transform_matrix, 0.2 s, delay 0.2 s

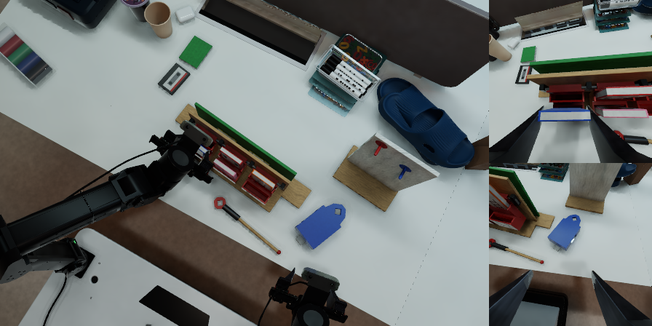R 256 -245 141, 70 11 -71, 15 -99 -1, 86. L 402 152 145, 71 1 -70, -12 -98 -13, 63. Camera 248 -73 1126, 17 10 -98, 48 -87 0
right matrix: 0.698 0.149 0.700 0.256 0.100 -0.989 0.111 -0.245 0.709 -0.007 -0.705 0.141; gripper: 0.086
left matrix: 0.689 -0.124 0.714 0.402 -0.183 -0.983 0.006 0.152 0.701 -0.135 -0.700 0.145; gripper: 0.063

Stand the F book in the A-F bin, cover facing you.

right matrix: 0.698 0.149 0.700 0.256 0.100 -0.989 0.111 -0.246 0.709 -0.007 -0.705 0.141; gripper: 0.087
left matrix: 0.681 -0.124 0.721 0.402 -0.175 -0.985 -0.005 0.147 0.711 -0.123 -0.693 0.136; gripper: 0.051
